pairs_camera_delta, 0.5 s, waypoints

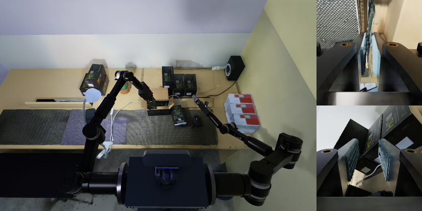R 293 -63 1369, -42 -66 63, 60 32 73, 27. L -34 -37 1307, 39 39 83, -5 -89 45, 6. Camera 1300, -2 -53 -85

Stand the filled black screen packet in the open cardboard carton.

R: position x=+0 y=+0 z=+0 grip=+1 | L: position x=+8 y=+6 z=+7 rotation rx=-0.2 ry=-0.1 rz=-0.3 grip=-2
